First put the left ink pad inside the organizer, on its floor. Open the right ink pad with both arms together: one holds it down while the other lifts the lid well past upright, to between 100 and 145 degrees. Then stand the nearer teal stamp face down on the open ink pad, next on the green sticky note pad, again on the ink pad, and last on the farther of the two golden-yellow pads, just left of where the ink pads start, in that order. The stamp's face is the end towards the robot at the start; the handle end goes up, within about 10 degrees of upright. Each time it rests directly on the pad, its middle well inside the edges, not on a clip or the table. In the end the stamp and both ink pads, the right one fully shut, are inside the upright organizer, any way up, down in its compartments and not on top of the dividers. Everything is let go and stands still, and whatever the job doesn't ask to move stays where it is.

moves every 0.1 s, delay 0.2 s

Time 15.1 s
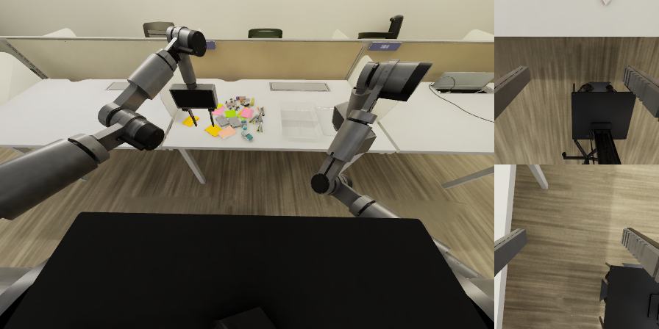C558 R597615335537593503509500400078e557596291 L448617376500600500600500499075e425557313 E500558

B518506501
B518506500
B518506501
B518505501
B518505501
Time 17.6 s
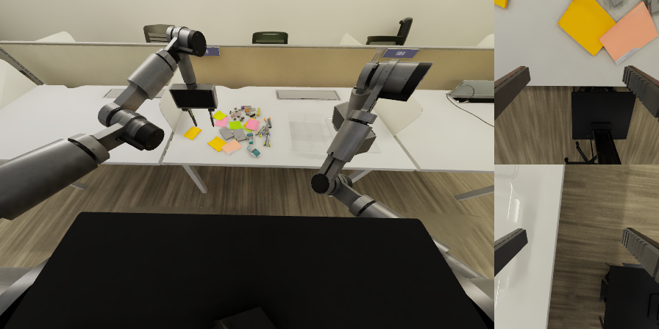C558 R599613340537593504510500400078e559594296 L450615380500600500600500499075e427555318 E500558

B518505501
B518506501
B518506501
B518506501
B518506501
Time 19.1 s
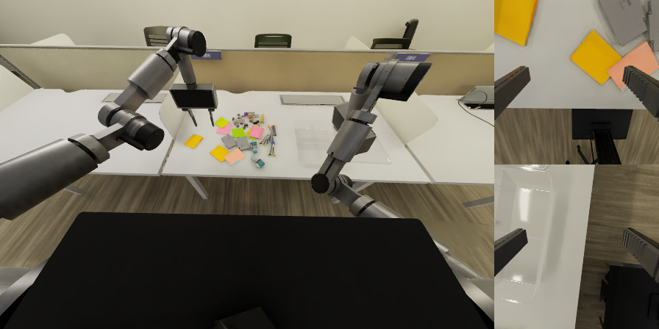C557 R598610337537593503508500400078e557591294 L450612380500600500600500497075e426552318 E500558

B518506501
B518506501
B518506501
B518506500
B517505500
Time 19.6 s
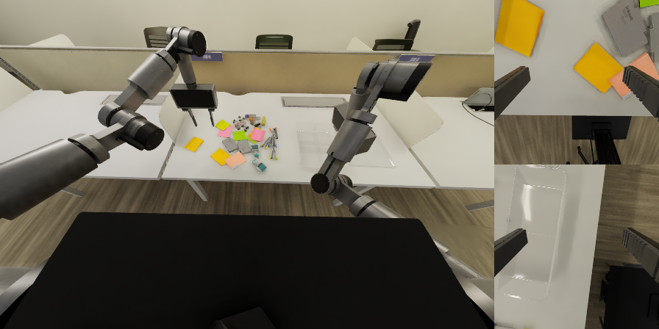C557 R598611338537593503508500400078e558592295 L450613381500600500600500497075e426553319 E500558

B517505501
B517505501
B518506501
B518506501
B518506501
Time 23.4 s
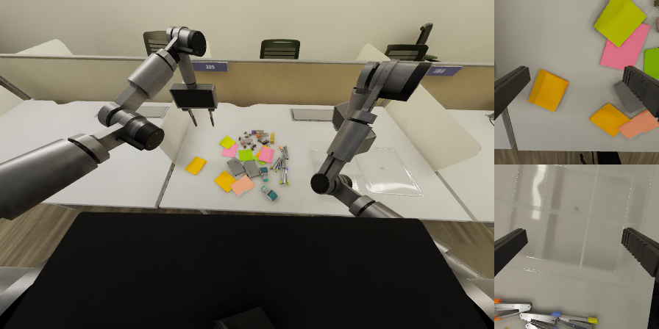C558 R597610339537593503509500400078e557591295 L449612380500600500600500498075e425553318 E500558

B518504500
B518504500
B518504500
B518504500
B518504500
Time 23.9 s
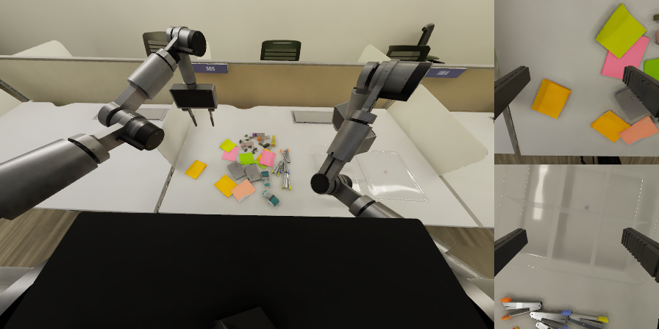C558 R598612332537593502506500400078e556593289 L451614378500600500600500495075e426555316 E500558

B518504500
B518505500
B518505500
B518505500
B518504500
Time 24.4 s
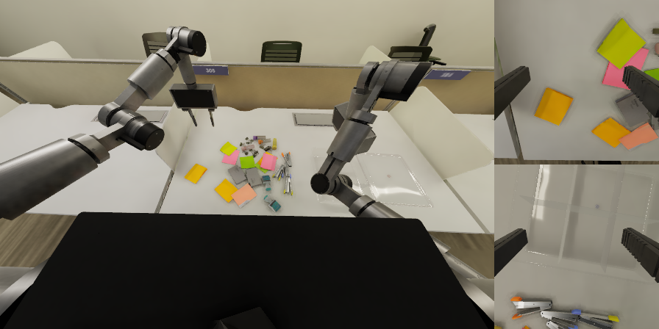C557 R598611338537593503509500400078e558593294 L450613379500600500600500498075e426554317 E500558

B518504500
B513503500
B509502500
hold
hold
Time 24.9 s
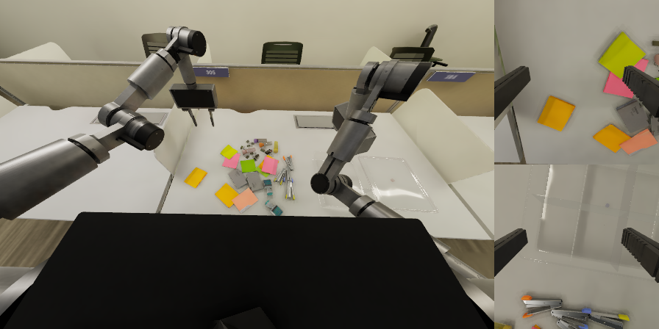C557 R597609335537593503508500400078e556590291 L449611377500600500600500497075e425552315 E500558

hold
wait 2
R498500502500498499500e499501499
R492502508500492498500e498503496
R482504515500484498500e496506493
R471507522500476497500e494508490
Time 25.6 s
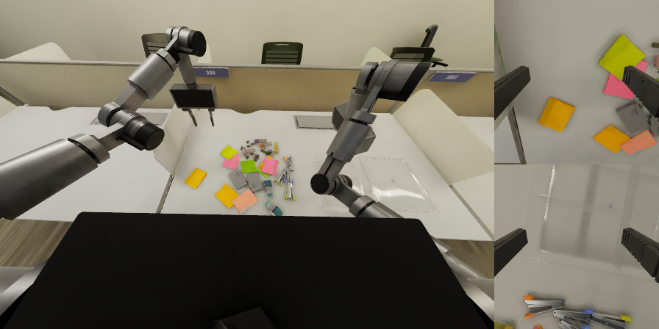C558 R596612334538592505511500401078e555594289 L448614375500600500600500498075e424554313 E500558

R460510526500470496500e493511487
R448513526500465496500e492513485
R435517523499461496500e492513482
R424521516498459496500e491514481
R415524507498457498500e491513479
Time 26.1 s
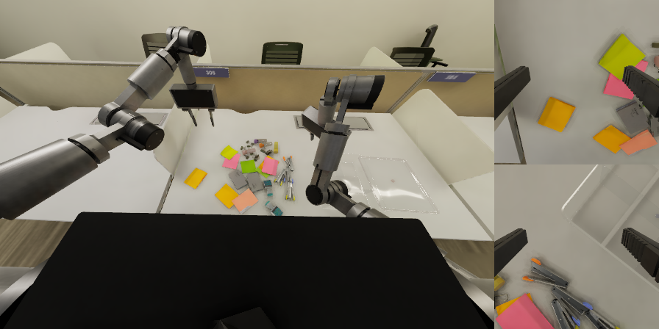C558 R574617348536590525561497421078e552599283 L448614375500600500600500498075e424554313 E500558

R409527497498457499500e491513478
R407528486497458500500e491512479
R407529475496459501500e492510479
R413526466497463502500e493509480
R422524461497467502500e493507482
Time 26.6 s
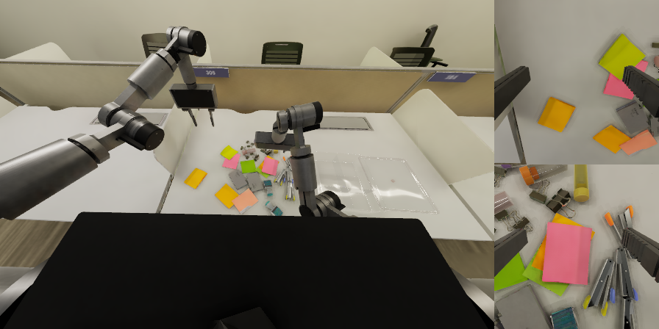C558 R526631348511590541599493491078e547606272 L448614375500600500600500498075e424554313 E500558

R434520460496472503500e494505484
R447515463497478503500e495504487
R462510471498484502500e497503491
R479505482498491501500e498501495
R493502493499497501500e500500498
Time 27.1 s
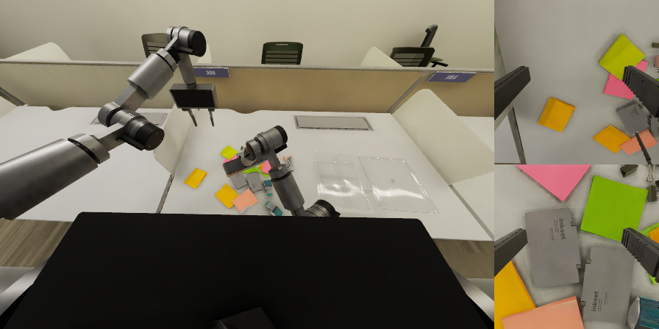C558 R489643329485592535590498543078e544610264 L448614375500600500600500498075e424554313 E500558

hold
hold
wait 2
R498512504500498500500e506503502
R496537509500497500500e516510504
R499542509500497500500e518511504
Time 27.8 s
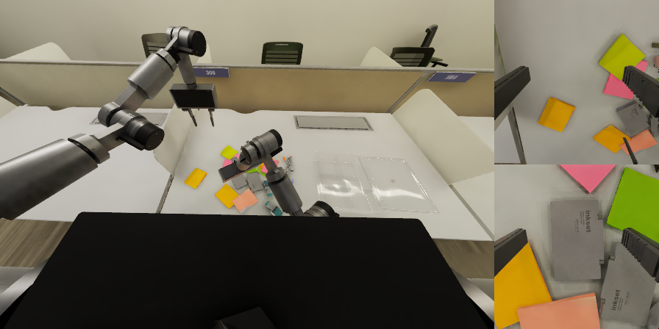C558 R485645326482593533587500549078e544610263 L448614375500600500600500498075e424554313 E500558

R501521503e510506502
R501504501
hold
hold
hold
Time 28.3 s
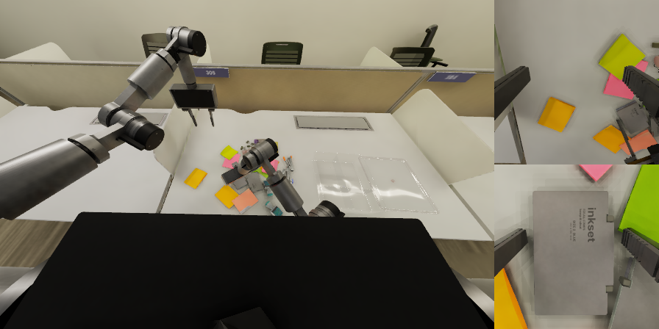C558 R485657329481593532586500552078e549614264 L448614375500600500600500498075e424554313 E500558

R500500499500500500493
R500500500500501500493
R500499500500501500486
R500499500500500500486
R500500500500500500486
R500500500500500500486
R500499500500500500486
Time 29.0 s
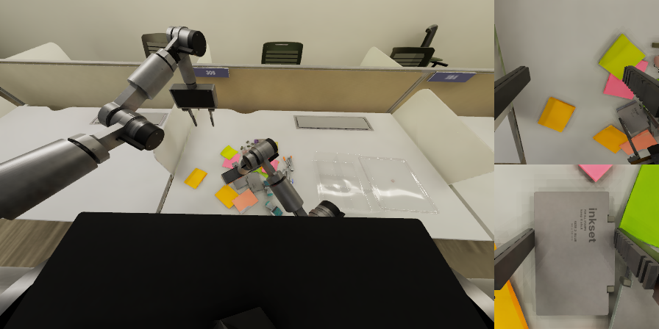C558 R485657329481593532586500551060e549614264 L448614375500600500600500498075e424554313 E500558

R500499500500500500493
R500500500500500500493
R500477500500500500493
R500454500
R498470501
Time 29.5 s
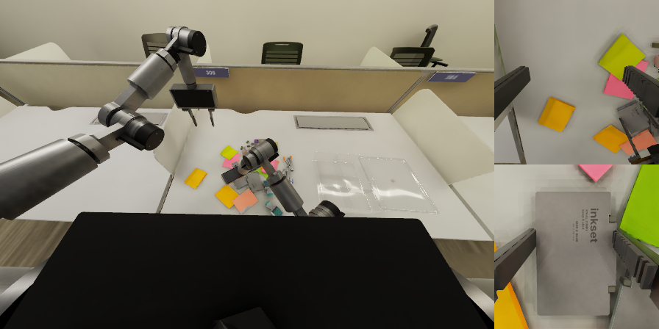C558 R485655329481593532586500551059e549613264 L448614375500600500600500498075e424554313 E500558

R499492501
hold
hold
hold
R506500505500503500490e501500501
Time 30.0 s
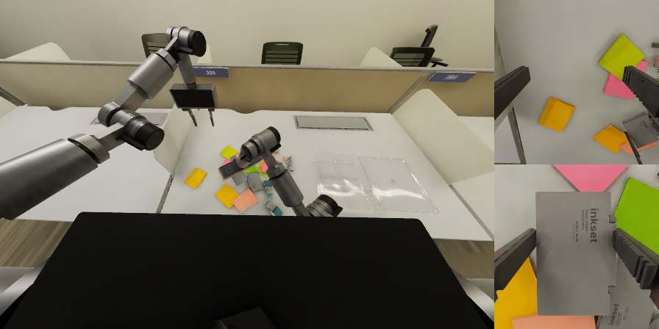C558 R484645329481593532586500551059e547609268 L448614375500600500600500498075e424554313 E500558

R523498520501510500490e504500505
R546496538501520499490e508499510
R569494552501530499490e512497515
R591492558501538500490e516497518
R611491556501545500490e519496520
R626489546501549500490e522495522
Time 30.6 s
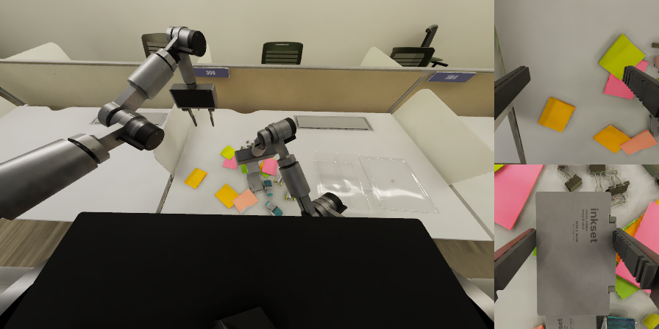C558 R509644346495592538599499517059e551609272 L448614375500600500600500498075e424554313 E500558

R636488532501551500490e525494522
R640490515501553500490e527493522
R636491496501553501490e527493520
R623492480501551501490e527492519
R608494468500547501490e526491517
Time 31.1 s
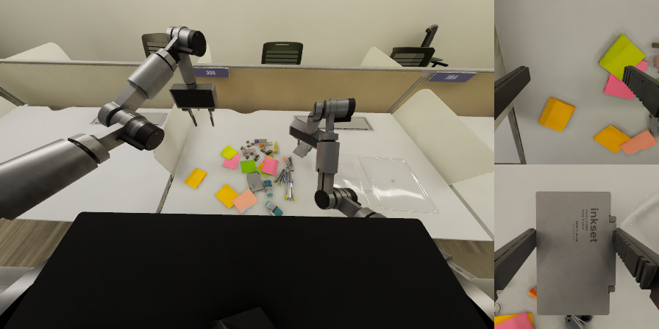C558 R580638362528592528570500428059e563606283 L448614375500600500600500498075e424554313 E500558

R588496463499540501490e522491514
R567498464499534501490e519491512
R545498470499525501490e514493508
R525499481499514501490e509496505
R508499494500505500490e504498502
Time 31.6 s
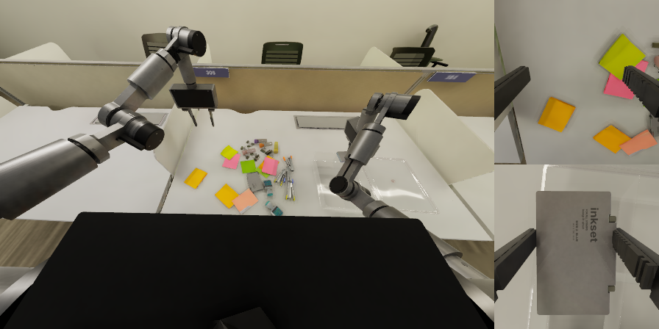C558 R629636344538593500500500400059e575602290 L448614375500600500600500498075e424554313 E500558

R501499499
hold
hold
hold
R501521502e504509493
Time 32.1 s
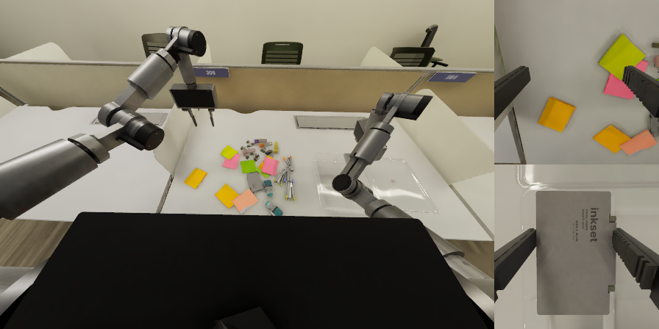C558 R633636340538592496491500400059e577602291 L448614375500600500600500498075e424554313 E500558

R501562502e510528477
R499570498e510530473
R499535496e505514486
R501506499
hold
hold
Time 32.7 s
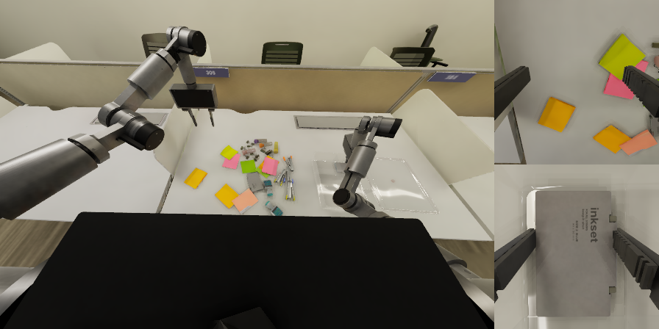C558 R633657341538592497491500400059e580611283 L448614375500600500600500498075e424554313 E500558

hold
R500500500500500500514
R500500500500500501508
hold
hold
hold
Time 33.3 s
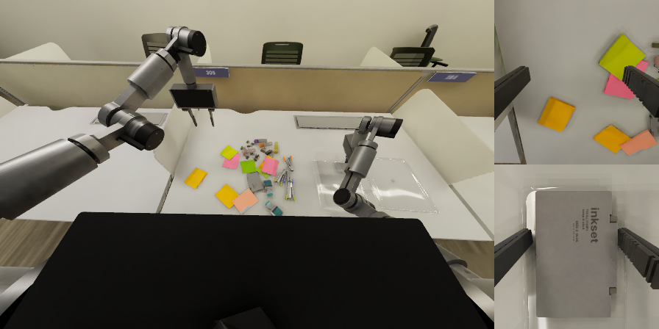C558 R633657340538593497491500400068e580610284 L448614375500600500600500498075e424554313 E500558

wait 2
R500477500
R500455500
R500448501500500499493
R500448500500500499493
R500470501501500500486
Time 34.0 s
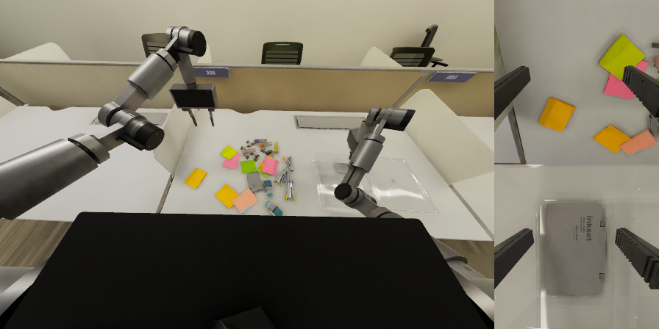C558 R633645340537593496491499400066e581607287 L448614375500600500600500498075e424554313 E500558

R501493501501500500486
R500500499500500500486
R500499500500500500486
R500499500500500500486
R500500500500500500486
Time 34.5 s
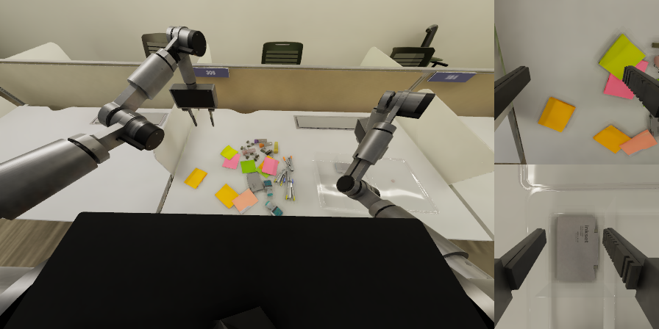C558 R633635341538592497491500400044e581603291 L448614375500600500600500498075e424554313 E500558

R500500500500500500486
R500499500500500500486
R500499500500500500486
R500500500500500500487
R500500500500500500489
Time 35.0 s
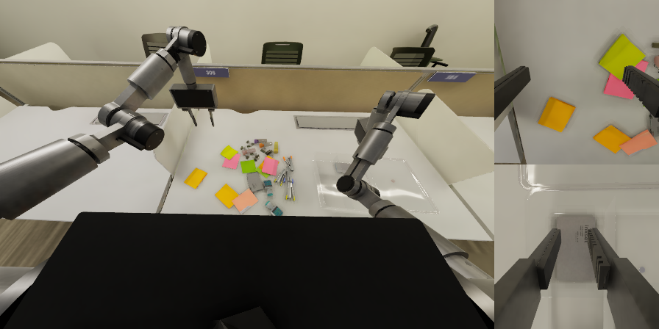C558 R633635341538592497491500400020e581603291 L448614375500600500600500498075e424554313 E500558

R500500500500500500492
R500499500500500500495
hold
hold
hold
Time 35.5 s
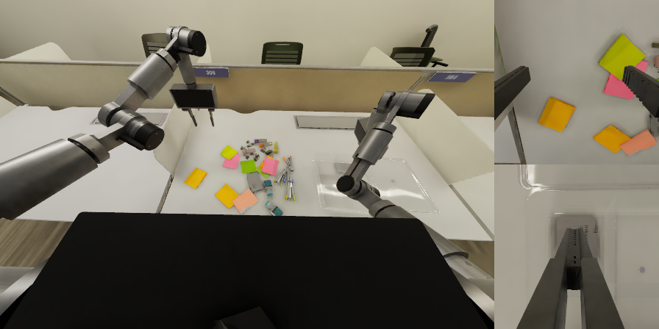C558 R633635341538592497491500400000e581603291 L448614375500600500600500498075e424554313 E500558

R496500502500498501500e500500500
R483500508500492501500e497502497
R466500514501484500500e492507493
R448501518502477501500e489510489
R430503518501469502500e486512486
R416505512500463501500e485514483
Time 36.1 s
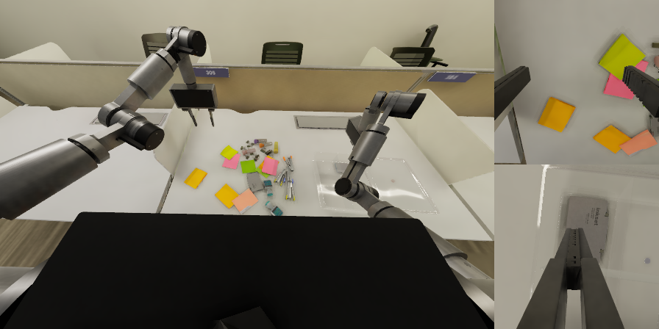C558 R623635345537593504509501400000e579605289 L448614375500600500600500498075e424554313 E500558

R402508502499459502500e484515481
R393511488497455502500e483515479
R390513472496453501500e483514478
R392515457494452501500e484513477
R401515444493453501500e486511478
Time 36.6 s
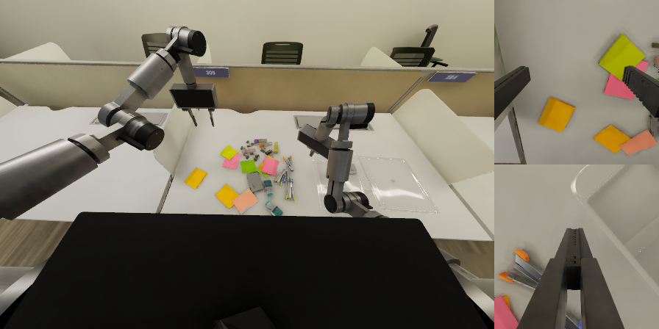C558 R572639347521594525575501434000e571612280 L448614375500600500600500498075e424554313 E500558

R413514436494457501500e488510479
R430512435494461501500e490508481
R448510441494467500500e491506485
R465507453496476500500e493504489
R481503472498487500500e496502493
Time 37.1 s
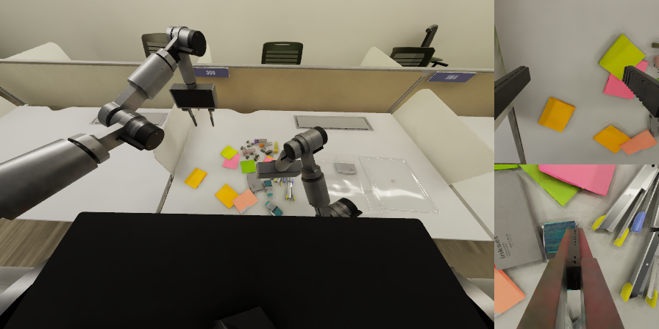C558 R524647317499598522599499510000e564618269 L448614375500600500600500498075e424554313 E500558

R493501490499496500500e498500498
R498500498
R500499500
hold
hold
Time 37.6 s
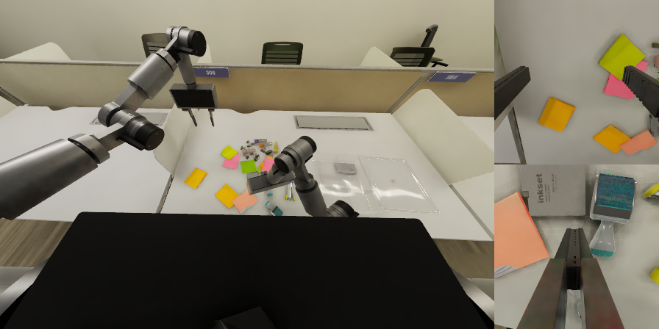C558 R517648307495598519596499527000e563619266 L448614375500600500600500498075e425555312 E500558

L504503498e501502500
L514511493499498500500e506508498
L528522486498495501500e513515496
L541530479498494501500e518521494
L551536470497493501500e522526491
L558539461496492501500e525528488
L564538453496492499500e526530485
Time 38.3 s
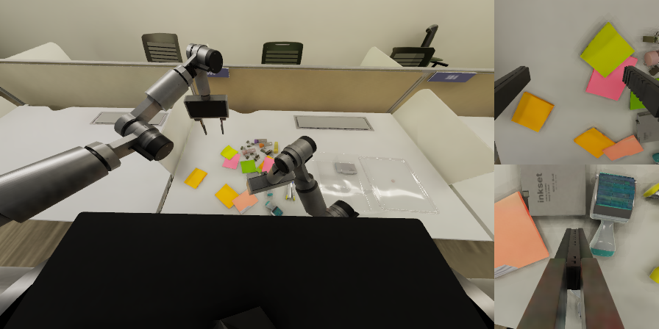C558 R517648307495598518596499527000e563619266 L462624367499600497600502506075e430562310 E500558

L564535447496493498500e525531483
L561530444496493498500e524526481
L556523445496494498500e523520482
L547517451496495498500e519515483
L535511462496496498500e515511487
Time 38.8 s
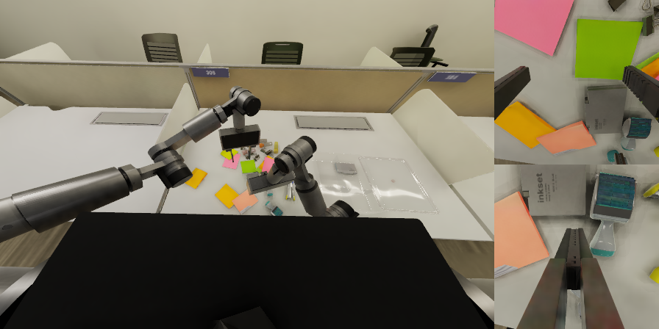C558 R517648307495598518596499527000e563619266 L494642340501600490598501522075e443576302 E500558

L521505476497498498500e509506492
L508501491e502503497
L501500498
hold
hold
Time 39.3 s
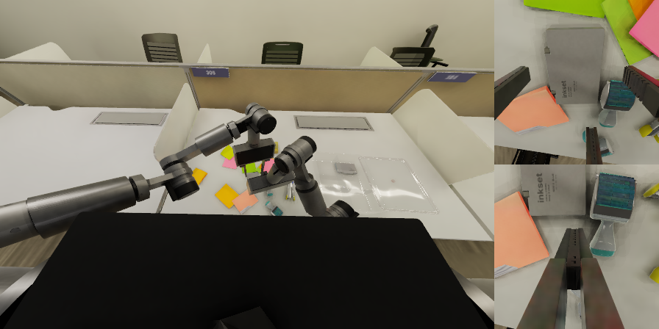C558 R517648307495598518596499527000e563619266 L507646326504599486596500527075e448581297 E500558

hold
R500504500 L500504500
R499508501 L500508500
R499508501 L499508501500499501500
R500507500 L499507501
R500507500 L500506500
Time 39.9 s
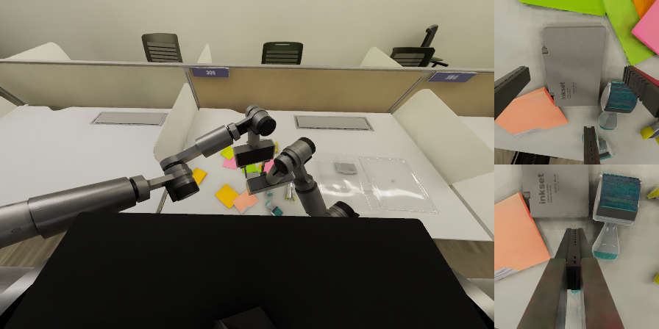C558 R516650307495598519596500528000e563620265 L507648326504599485596500527075e448582296 E500558

R500506501 L500506500
R500505501 L500505500e495502502
R500505500 L500504500e495501503
R500504500 L499504501
R500504501 L499504501
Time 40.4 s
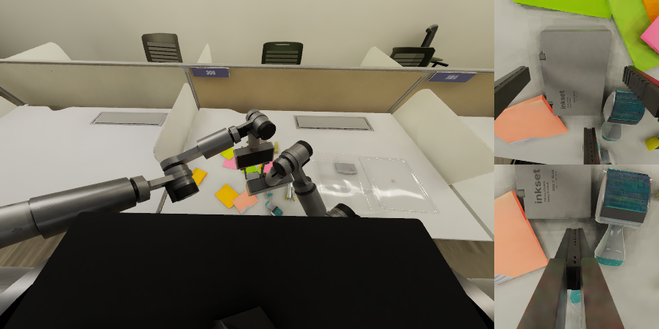C558 R516653308495598519596500528000e564621264 L507652326504599485596501527075e448582296 E500558

R500504501500499500500 L500503500501499500500
R500503500 L500503500
R500503500 L500504500
R500504500 L500504500
R500504501 L499503500
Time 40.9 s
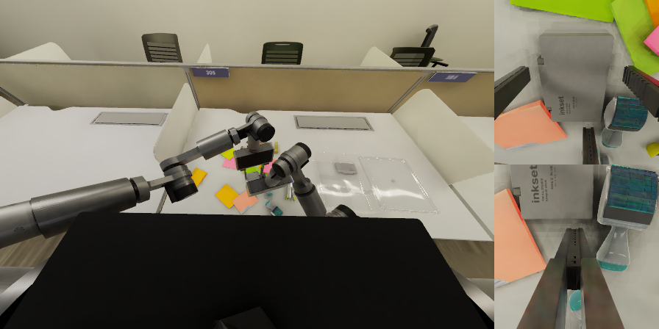C558 R516655308495598519596500528000e565622263 L506653326504599486596500528075e447583296 E500558

R500503501 L499503500
R500503500 L500504500
R500504500 L500503500
R500504501 L500503500
R501502500
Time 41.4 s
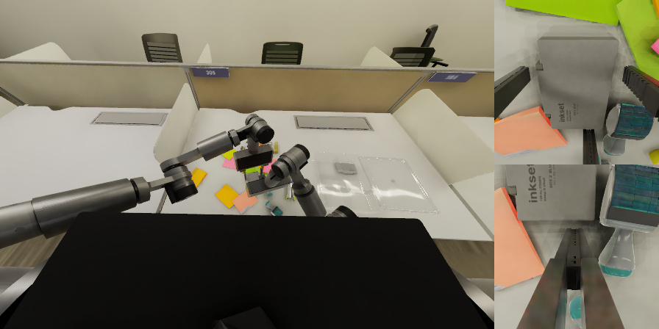C558 R515657308495598519596500528000e565622262 L506656326504599486596500529075e447584296 E500558

hold
hold
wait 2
R500500501 L500499501
R501500502
R501499502 L499499501500499500495
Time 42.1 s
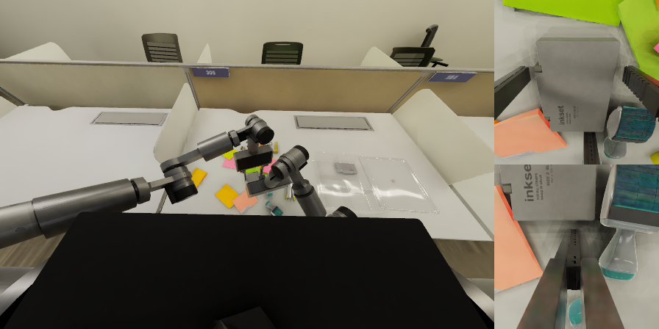C558 R516658308495598519596500528000e566623262 L506656327504599486596500529075e447584296 E500558

L500500500500499500495
L500500500500500500494
L500500500500500500494
L500499500500500500494
L500499501500500500494
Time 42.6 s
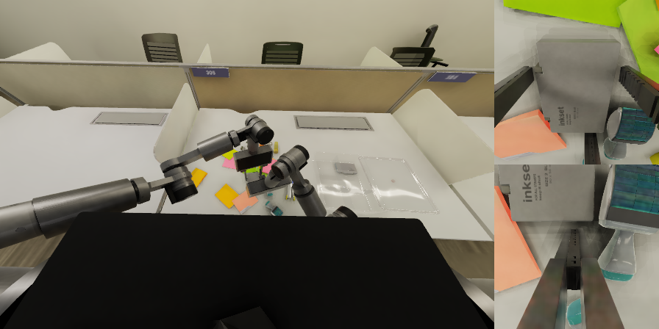C558 R516658308495598519596500529000e566623262 L506656327504599486596500529069e447584296 E500558

L500500500500500500494
L500500499500500500494
L500500500500500500494
L500499501500500500494
L500499500500500500495
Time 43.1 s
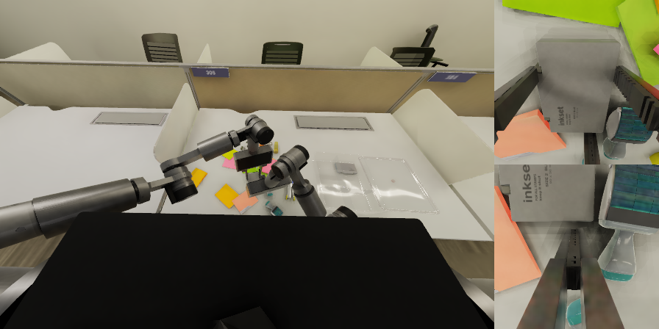C558 R516658308495598519596500529000e566623262 L506656327504599486596500529060e447584296 E500558

L500500500500500500495
R499500501 L502500498500500500507
R499500503 L504499495
R499499503 L501498496502500492500
L499496499505500485500
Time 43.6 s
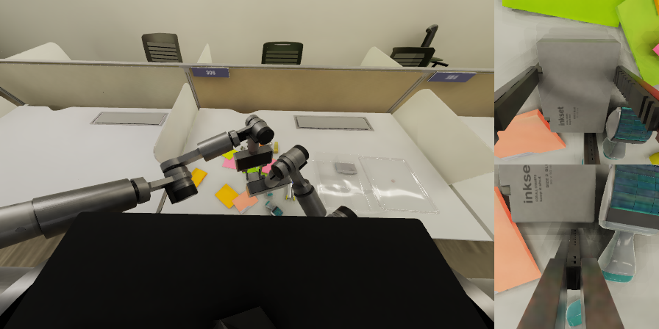C558 R516658308495598518596500529000e566623262 L506656327504599487596500529059e446586296 E500558

L495499498505499484500
L496498498504500484500
L497499499502500491500
L497500498502500492500e487521486
L499497498504500488500e483526481
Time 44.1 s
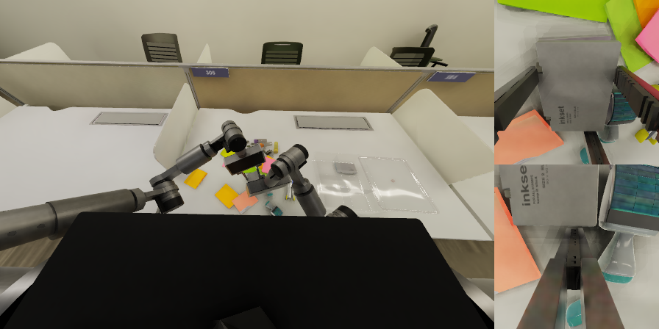C558 R516658309495598518596500529000e566622263 L506654326529596495592474529059e430603292 E500558

L498500498503500489500
L497500498503500490500
R500500501 L497498498503500489500
L498499498503500489500
L498499498504500489500
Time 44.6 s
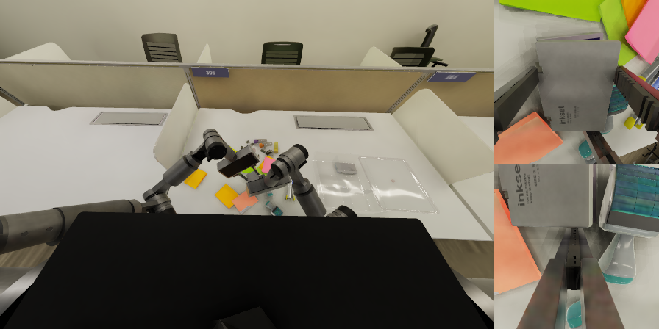C558 R516658309495598518596500529000e566622263 L505653326548588500585454526059e420614285 E500558

L497498498504500488500
L497500498503500489500
L497500498503500489500
L497499498503500488500
L497500497503500489500
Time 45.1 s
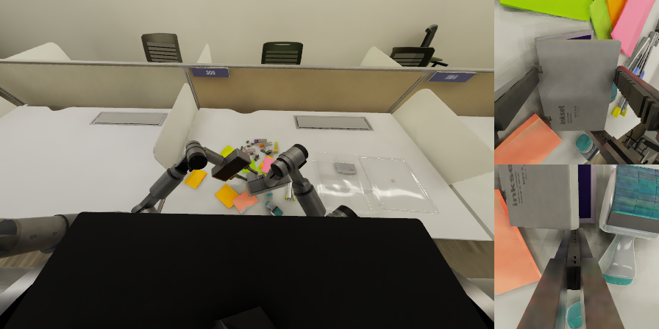C558 R515658309495598518596500529000e566622263 L504651326566575506572435522059e410622275 E500558

L499500498502500494500
hold
hold
hold
L500500499500500501514
